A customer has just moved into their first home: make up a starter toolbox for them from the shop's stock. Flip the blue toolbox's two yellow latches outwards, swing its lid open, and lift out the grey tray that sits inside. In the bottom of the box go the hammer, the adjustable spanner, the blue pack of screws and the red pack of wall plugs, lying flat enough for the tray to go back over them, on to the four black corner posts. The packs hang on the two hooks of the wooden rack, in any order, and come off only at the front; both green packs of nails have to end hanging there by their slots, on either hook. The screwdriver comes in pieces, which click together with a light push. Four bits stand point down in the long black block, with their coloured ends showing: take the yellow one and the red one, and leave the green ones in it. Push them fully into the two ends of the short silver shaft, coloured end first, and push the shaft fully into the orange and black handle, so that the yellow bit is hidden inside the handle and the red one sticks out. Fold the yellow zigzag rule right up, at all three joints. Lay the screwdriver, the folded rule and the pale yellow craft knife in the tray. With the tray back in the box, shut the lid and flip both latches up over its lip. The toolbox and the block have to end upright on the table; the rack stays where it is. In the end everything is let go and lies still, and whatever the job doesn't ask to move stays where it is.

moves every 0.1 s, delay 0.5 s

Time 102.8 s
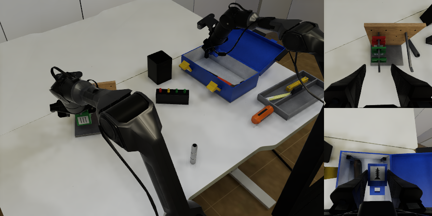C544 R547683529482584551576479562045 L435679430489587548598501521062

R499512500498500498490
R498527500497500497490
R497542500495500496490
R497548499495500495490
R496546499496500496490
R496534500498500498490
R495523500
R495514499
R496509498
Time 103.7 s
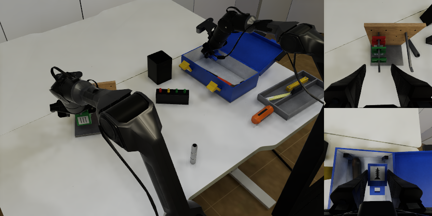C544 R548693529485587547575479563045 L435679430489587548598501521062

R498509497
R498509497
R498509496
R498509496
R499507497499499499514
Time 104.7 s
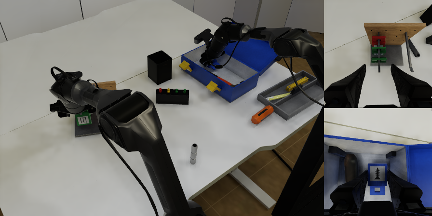C544 R548701529486588546575479562046 L435679430489587548598501521062

hold
hold
hold
hold
hold
R501492499 L500505503
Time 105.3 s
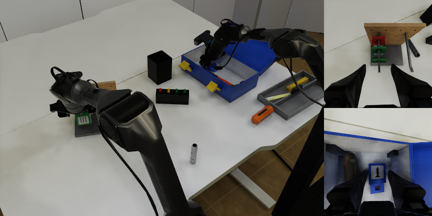C544 R547702529487588546575479563053 L435679430489587548598501521062

R501483499 L500510507
R502463499 L499519513
R502446499 L498524517
R501444499 L497520516
R501451499 L496514513
R501471499 L496505508
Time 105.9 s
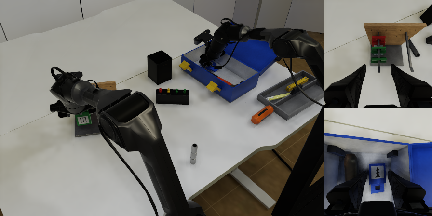C544 R547701529487588545575479562053 L435681430489587548598500521062

R502486499 L496500505
R501493499 L497497503
R501494499 L498497502
R500494500 L498497502
R500494500 L498497502
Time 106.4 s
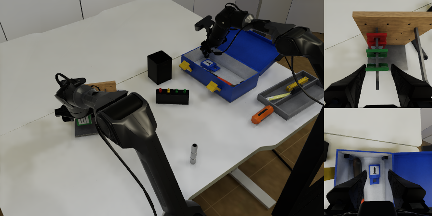C544 R547685529487588545575479562053 L435690435490588547598500521062

R501495500 L499498502501501500460
R500495500 L499499501501501500460
R500497500 L500498499500501500460
L500497496500500500460
L501496487499500500460
L503495479499500500460
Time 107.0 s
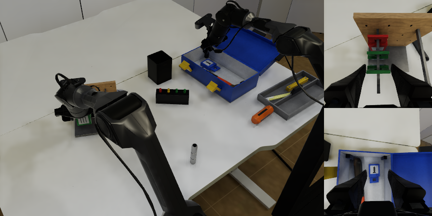C544 R547684529487588545575479563053 L435689436489587548598500521049

L504494470
L504493465
L509493459500497501490
L515496453499494501490
L530498463499493501490
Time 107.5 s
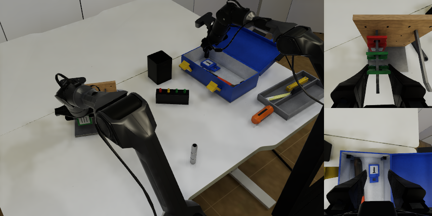C544 R547683529486588546575479563053 L435689435490587548598500520045

L542497476499494501490
L544496503501499501490
L543495525502503501490
L531495530502505501490
L521495526502504501490
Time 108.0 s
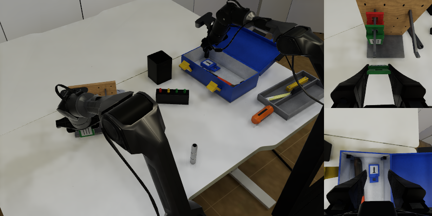C544 R547683529487588546575479563053 L440688420489588546597500523045

L508496515
L502499506
hold
hold
hold
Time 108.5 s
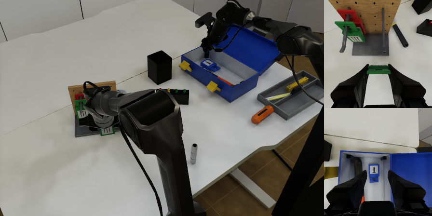C544 R547683529487588546575479563053 L457687425489587548598500522045

hold
hold
hold
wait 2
L499500503
L499500506
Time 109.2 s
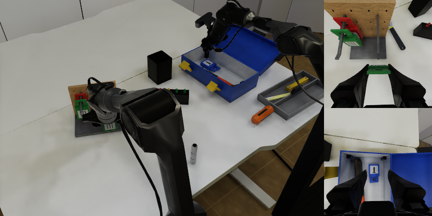C544 R547683529487588546575479563053 L458686426489587548598501521045

L498500512
L497500516
L497502519
L498504519
L498504523
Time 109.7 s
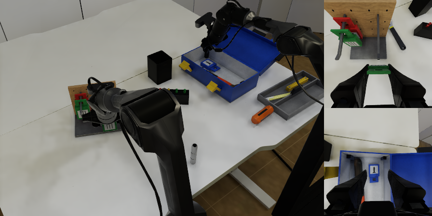C544 R547683529487588546575479563053 L457686427489587548598501521045

L497502527
L496500530
L496501529
L498503521
L499505513
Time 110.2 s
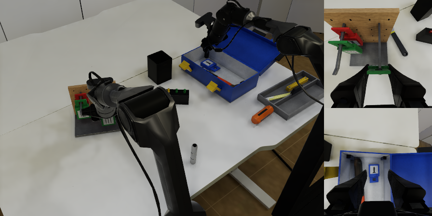C544 R547683529487588546575479563053 L455688435488587548598502521045

L501504505
L501502501
L502500499
L502500498
L502500498499501499515
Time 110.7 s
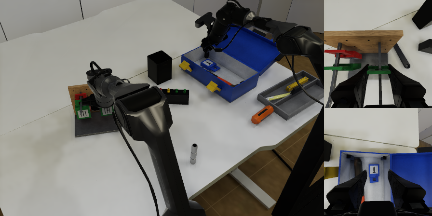C544 R547683529487588546575479563053 L453688447488586549598502521045

L502500498499501499515
L502500498499501499513
hold
hold
hold
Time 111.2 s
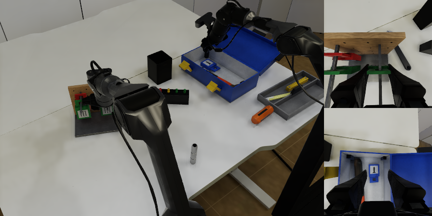C544 R547683529487588546575479563053 L453689447488587548598501522046

hold
hold
hold
hold
L500493496
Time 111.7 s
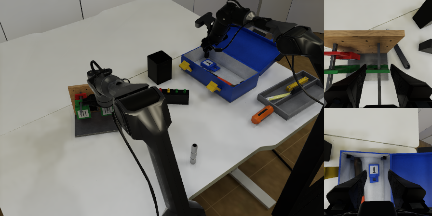C544 R547683529486588546575479563053 L454689447489587547598501521059

L500488493
L501473485
L501460479
L496458468500497500500
L489461460499495500500
L476473452496493500500
L467483448494492500500
L458495471493496500500
L455503495493500499500
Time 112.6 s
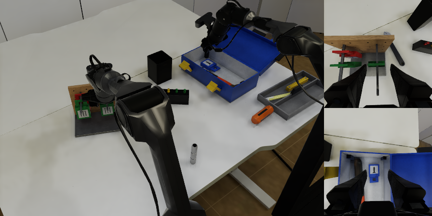C544 R547683529486588546575479563053 L455680444490587548598500520059

L462513519494505499500
L473525531495508499500
L486529522496506499500
L494527511497504500500
L500517504
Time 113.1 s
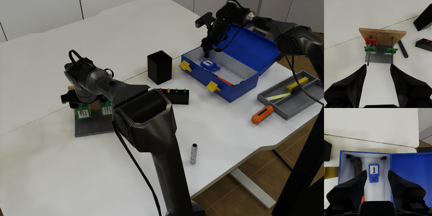C544 R547683529486588546575479563053 L440669430486589544596501529059

L500508503
L500504502
L500504502
L500504502
L500504502
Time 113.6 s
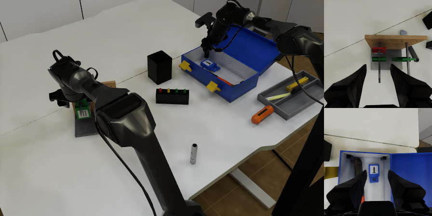C544 R547683529486588546575479563053 L433678437491591541598500522059

L500504502
L500504501
L500503499
hold
hold
hold
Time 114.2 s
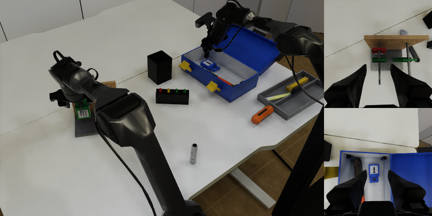C544 R547683529486588546575479563053 L433678438490590541598501522059

hold
L500505503
L500511506
L499520511
L499527514499501499500
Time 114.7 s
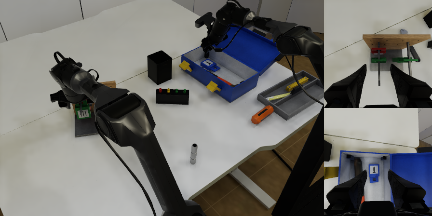C544 R547683529486588546575479563053 L433679438490591541598501521059

L499524513
L498517511
L498506508
L498500505
L499497504
L499497503
L499497503
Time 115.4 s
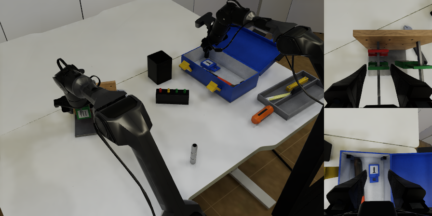C544 R547683529486588546575479563053 L434689441492592539598500520059

L499497502
L499497502501500501460
L500499502501500501460
L500498499500500500460
L501496496500500500460
L503497485500500500460
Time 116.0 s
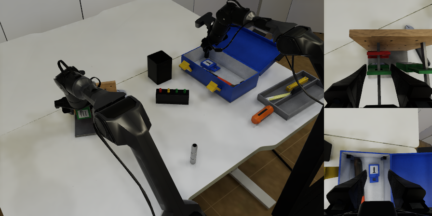C544 R547683529486588546575479563053 L433689442492591540598500521059

L504497476
L504496467
L504496464
L504494463
L504492464
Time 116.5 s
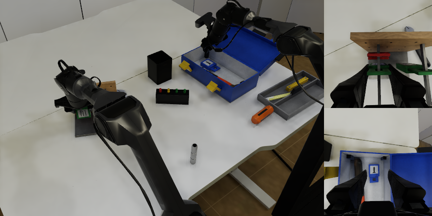C544 R547683529486588546575479563053 L433689442491591540598501520046

L509492460500496500490
L515493456500494500490
L530497462500493500490
L542497473500493500490
L545496500502497500490
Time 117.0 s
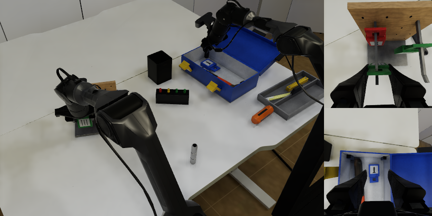C544 R547683529486588546575479563053 L437689429492592539598501519046

L545496523502502499490
L532496530502504500490
L521496526502503500490
L508497515
L502500506
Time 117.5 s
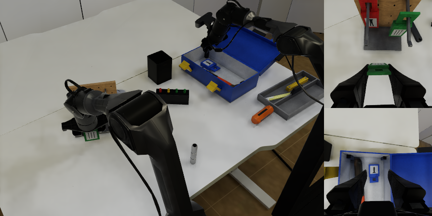C544 R547683529486588546575479563053 L449688417489592538597501525046

hold
hold
hold
L499501503
L498501506500498500490
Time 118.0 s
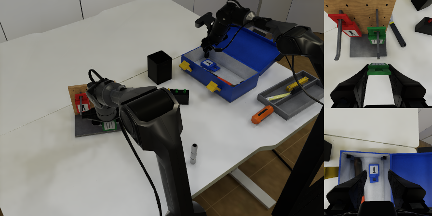C544 R547683529486588546575479563053 L458686426491591541598501520046

L497500511
L496500515
L496502519
L497504519
L497504522
L497503523
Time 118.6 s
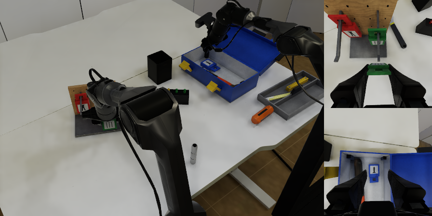C544 R547683529486588546575479563053 L457687428490591541598501521046

L498503518
L500505511
L501504503
L501502500
L502501498
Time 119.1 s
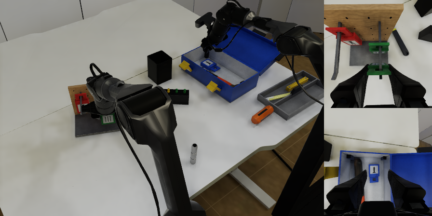C544 R547683529486588546575479563053 L455688437489590541598502522046

L502501498
L502501498499499498514
L502501498499500499514
L501501498499500499513
hold
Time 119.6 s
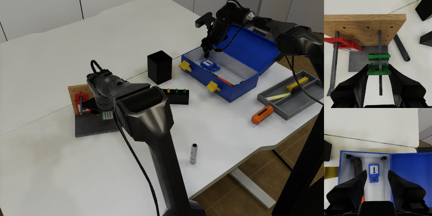C544 R547683529486588546575479563053 L454689440489590541598502522046

hold
hold
hold
hold
hold
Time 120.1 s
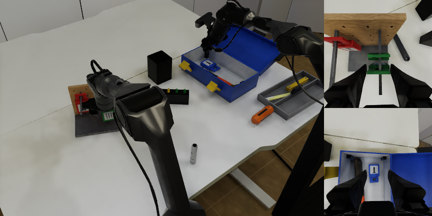C544 R547683529486588546575479563053 L454689440490591540598501522059

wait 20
L501494497
L501488494
L502472488
L503456483
L498443488
L492438495502500501500
L474449508504500501500
L459461517505500502500
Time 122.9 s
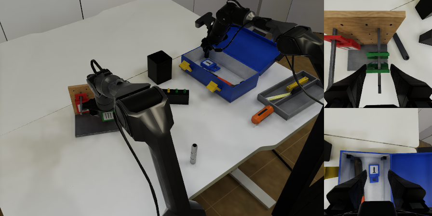C544 R547683529486588546575479563053 L455688439491591540598500521059

L448486519505500502496
L445508518504500501500
L460529511
L475540506502500500500
L488535503
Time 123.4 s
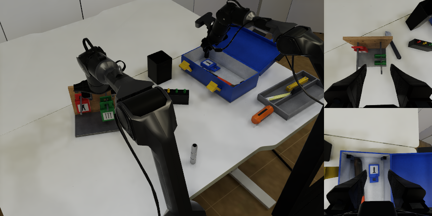C544 R547683529486588546575479563053 L448665440489589544598501522059

L496527505
L498515503
L499506502
L499501502
hold
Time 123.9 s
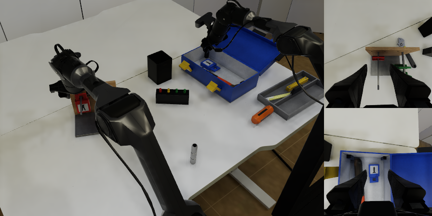C544 R547683529486588546575479563053 L432675444489588547597500523056

hold
L500506505
L500512510
L500520515
L500524520500501500500
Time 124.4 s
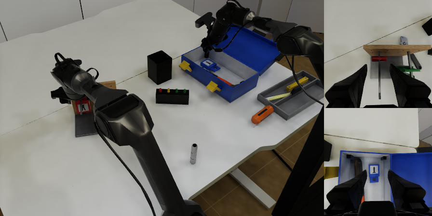C544 R547683529486588546575479563053 L432679444489587547597500523056

L500520520
L500515516
L501506510
L501500507
L501497505
L501496505
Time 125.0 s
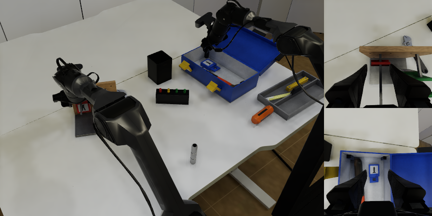C544 R547683529486588546575479563053 L431687449489588547598500522056

L501497504
L501497504
L501498503501500501460
L501499502501500501460
L500498498500500501460
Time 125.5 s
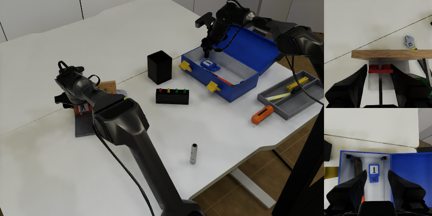C544 R547683529486588546575479563053 L431690450489587547598500522056

L501497494500500500460
L503497484499501500460
L505497474
L505498466
L505498462
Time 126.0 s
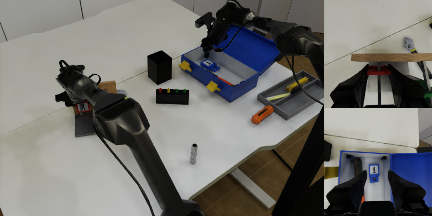C544 R547683529486588546575479563053 L431689451489587548598501522046

L505498460
L505498460
L505495461
L505493462
L512494466500502500490
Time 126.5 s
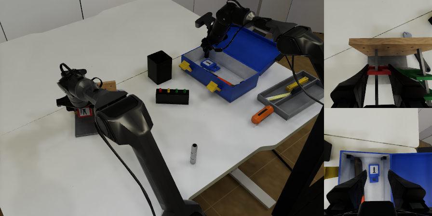C544 R547683529486588546575479563053 L434689443489587547598501521046

L519494469499504501490
L539499478495512502490
L556500488492519504490
L569500496490525505490
L574501498489528506490
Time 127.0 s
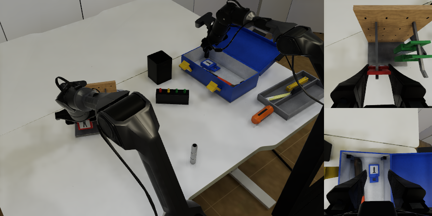C544 R547683529486588546575479563053 L437688429490587547598500521046

L575502497488528505490
L575503495487528505490
L575504493487528504490
L575504492487527504490
L574504492487526504490
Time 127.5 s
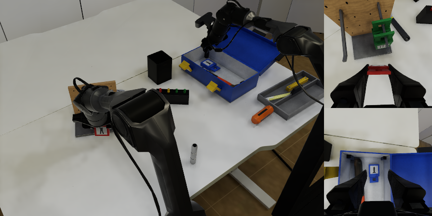C544 R547683529486588546575479563053 L458688423496591540600506497046

L574504492486526505490
L573504492486526505490
L572504493486526505490
L568506493487525505490
L564507493487524505490
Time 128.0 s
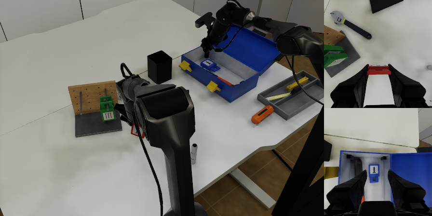C544 R547683529486588546575479563053 L489690423503597526590509457046

L548506493489518504490
L534504494491513503490
L516503494493507502490
L505502494495503502490
L499502494497501501490
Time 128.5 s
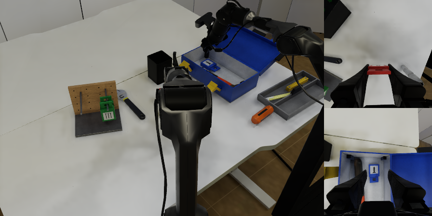C544 R547683529486588546575479563053 L520692423502599510567506426046

L498502495
L498501495
L498501495
L498501495
L498501496
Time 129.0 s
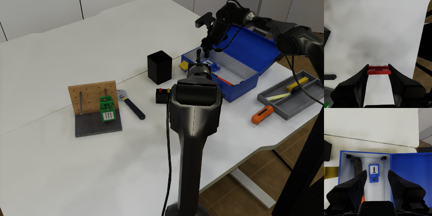C544 R547683529486588546575479563053 L529692422501600504558503419046

L499501497
L499501498
L499501499
hold
hold
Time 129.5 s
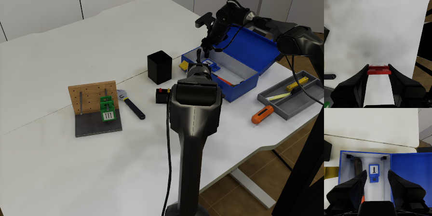C544 R547683529486588546575479563053 L528692421501600503558502418046

L499507499500500500508
L498513499
L499520501
L500525504501499500500
L506523509
L511518512
L514516513
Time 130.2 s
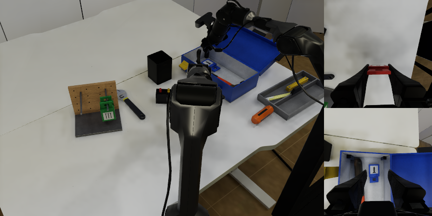C544 R547683529486588546575479563053 L528694420500600501558500418046

L516519514
L515521512
L513520510
L509516506
L506512505
